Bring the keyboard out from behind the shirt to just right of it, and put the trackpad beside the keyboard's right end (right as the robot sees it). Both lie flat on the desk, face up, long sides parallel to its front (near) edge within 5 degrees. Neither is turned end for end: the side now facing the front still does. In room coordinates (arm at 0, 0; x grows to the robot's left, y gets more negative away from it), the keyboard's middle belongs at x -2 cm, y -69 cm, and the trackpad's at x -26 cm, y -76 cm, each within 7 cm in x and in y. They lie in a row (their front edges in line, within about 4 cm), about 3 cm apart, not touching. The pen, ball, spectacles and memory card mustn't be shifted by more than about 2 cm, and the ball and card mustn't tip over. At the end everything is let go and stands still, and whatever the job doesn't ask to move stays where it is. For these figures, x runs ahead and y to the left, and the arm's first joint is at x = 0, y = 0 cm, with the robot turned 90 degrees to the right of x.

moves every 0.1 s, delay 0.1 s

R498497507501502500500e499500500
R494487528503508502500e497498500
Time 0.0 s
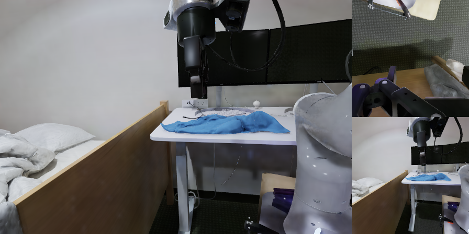C514 R513517339503598482475483405088e628460334

R490473561506518504500e494497501
R490457602509530506500e490495501
R499443639512541507500e486493502
R502455608509532505500e487493502
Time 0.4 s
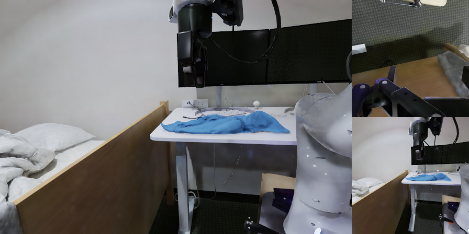C514 R512508364495599491454489412088e627460334

R518450625510538505500e485492503
R544445647514548504500e484491504
R539457617511539502500e486493504
R568451633512546503500e486493505
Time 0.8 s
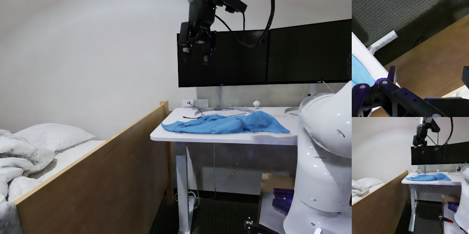C514 R522494404488599506423494437088e625459334

R550467589509533501500e488494504
R584459610512544500500e487494505
R563470577509532500500e489494504
R601462594511543499500e488494505
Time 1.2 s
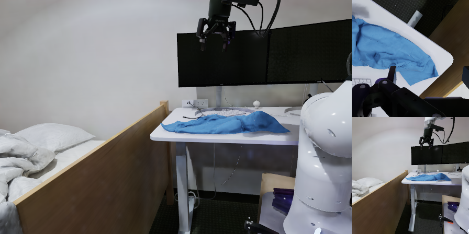C514 R541484430490598519406497466088e624458335

R575473565508532499500e490495504
R611467574510541498500e490495505
R636464570511547497500e490495505
R609471552509537497500e491495504
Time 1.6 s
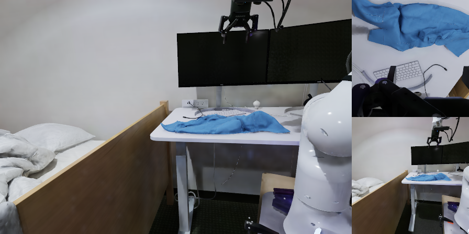C514 R576474456503594533401500510088e623457335

R612472540508535498500e491496504
R600475527508532497500e491496504
R582480520506527496500e491495505
R550487513504518497500e492496505
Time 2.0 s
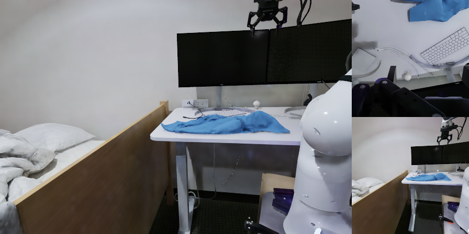C514 R605468464514592537408499538088e622457335

R522493508502510498500
R507496506501506498500
R504497505500504498500
R505497504500504498500
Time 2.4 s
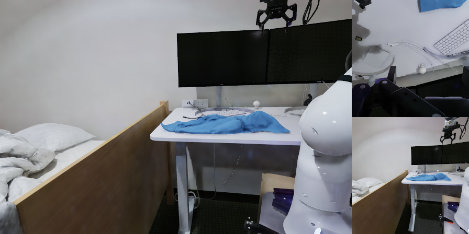C514 R613466466518591537411498546088e622457335

R505497503500503498500
R506497502500503498500
R506497502500503498500
R506497502500503498500
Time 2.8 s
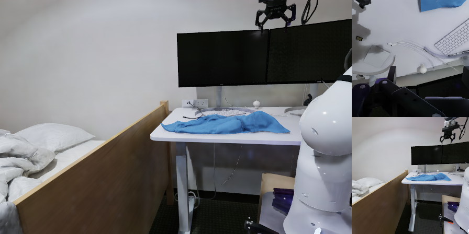C514 R613466467519591537412499547088e621457336

R506497502500503498500
R506497501500503498500
R506498501500503498500
R505498501
R505499500
R504499500
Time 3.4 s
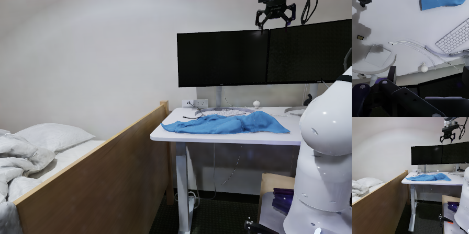C514 R614466467520591537412499548088e621456336

R504499500
R504499500
R505499500
R505499500
R504499499
R503499499
R503499499
R503499499
R503499499
R502500499
hold
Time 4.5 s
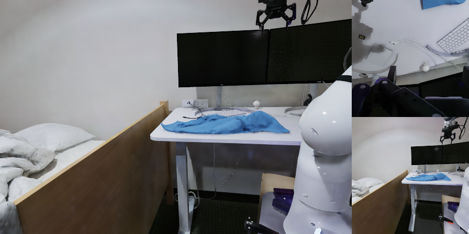C514 R614465467521591537413500549088e620456336

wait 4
R516518511500503499500
R532536522500506499500
R544553532499509498500
R549564539500509498500
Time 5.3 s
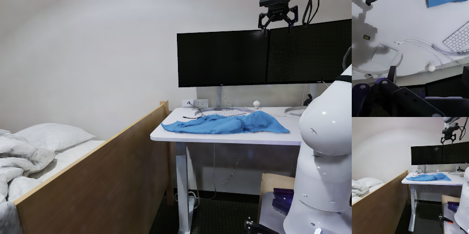C514 R620470470524591535415502553088e620456338

R549567540500510498500
R548566540500510497500
R547564540500510497500
R546563541500510497500
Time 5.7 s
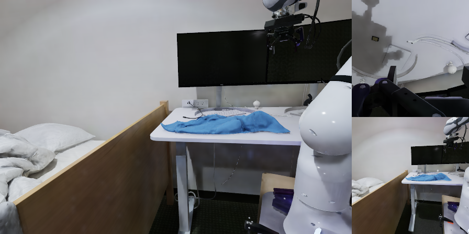C514 R637489480530591530422505562088e618455343

R545562542500510497500
R543562543500510498500
R542562544500510498500
R537552540500509497500
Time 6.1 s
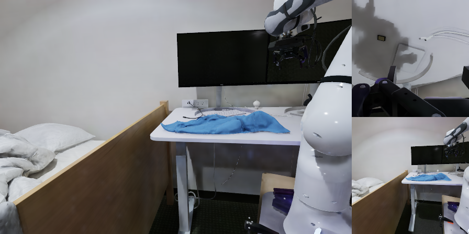C514 R653509490534591525430507571088e610453355

R535536534500507494500
R542533536500508490500
R548542540498509488500
R556556542497510490500
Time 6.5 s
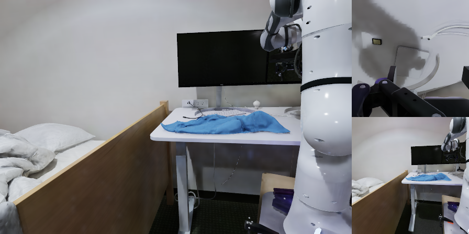C514 R662522499535591523436505577088e590455375

R561564543497510492500
R561564545498509494500
R559560547499509495500
R552553550500507496500
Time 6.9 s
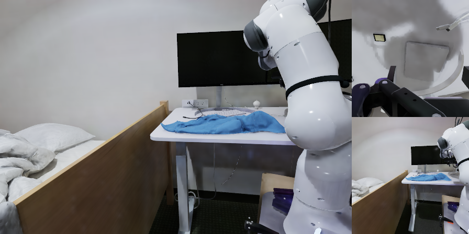C514 R679542508544589514447513584088e584469400

R545548553501505497500
R535543554502503498500
R528540554503502499500
R520533547503501500500
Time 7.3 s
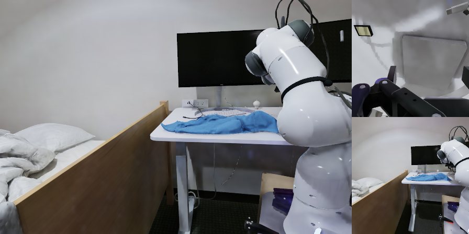C514 R694562520548587509453517587088e593489417

R516527540503500501500
R509512529504500501500
R503499521504500502500
R498490516504500502500
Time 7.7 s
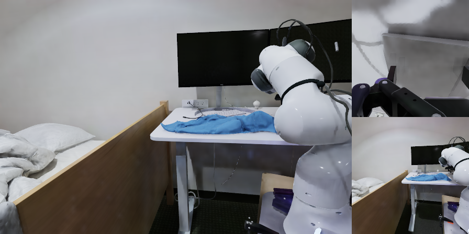C514 R700572527549586508453518587088e600501423

R494486513504500502500
R493486511504500502500
R493488509504500503500
R494489508504500503500
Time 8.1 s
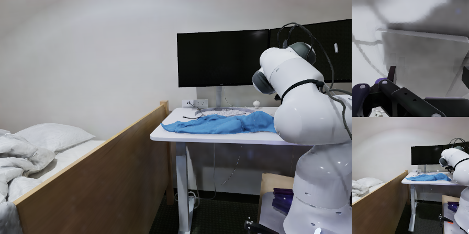C514 R700571528550586509453518587088e602503423

R495490507503500503500
R495490507503500503500
R495490508504500502500
R495490508504500502500
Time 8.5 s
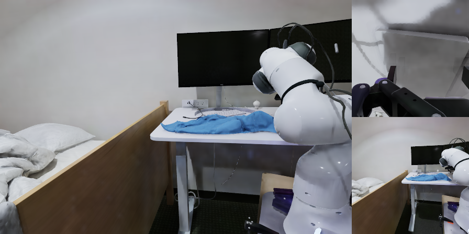C514 R700571528549587508454518587088e602503423

R495490508504500502500
R494490508504500502500
R494490508504500502500
R494490508504500502500
R495490508504500502500
R492492509504500502500
R490494509503500502500
R490499508503500502500
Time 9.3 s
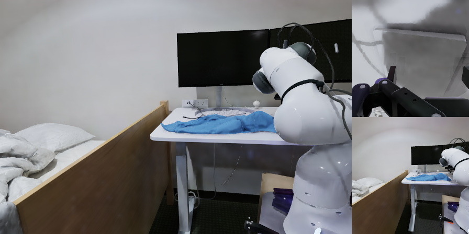C514 R699571529549587509454517587088e602503423

R492502507503500502500
R494503505
R497504504
R498503504
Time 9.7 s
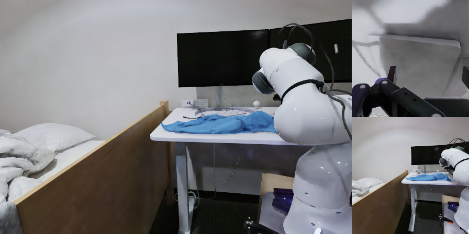C514 R698573530548587509454517587088e602503424

R498502504
R499501504503499500500
R499500504503499500500
R499500504504499501500
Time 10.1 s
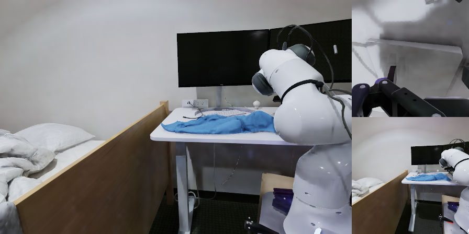C514 R698575529548587508454517587088e602504424

R499499504504499501500
R498499504504499501500
R498501503503499501500
R498502503503500501500
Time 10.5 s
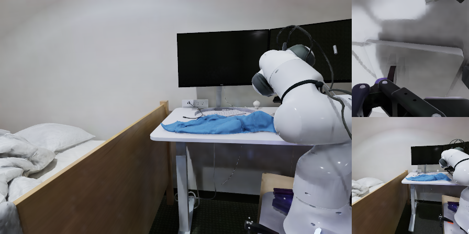C514 R698576529548587509453517587088e602505424

R498503503503500501500
R498503503503500501500
R498503503503499501500
R498503503503499501500
R498503503503499501500
R497503503503499501500
R497503502503499501500
R497503501
